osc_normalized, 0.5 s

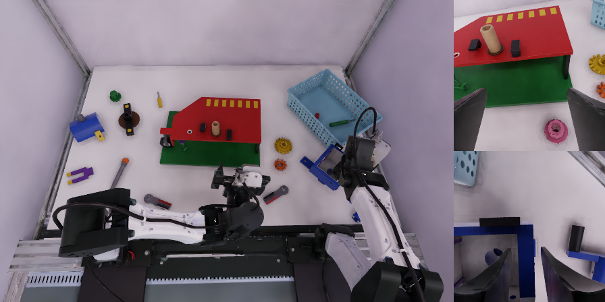R 217 -407 88, 47 -51 -72, -72 -69 1, 32. L 204 -52 178, 100 -7 -3, -8 -99 -12, 85. Camera -89 -10 837, 47 -2 -88, -2 -100 1

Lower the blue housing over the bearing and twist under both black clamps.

[0.003, -0.002, -0.001, 0.004, 0.003, -0.007, 1.00, 0.000, 0.000, 0.000, 0.000, 0.000, 0.000, -1.00]
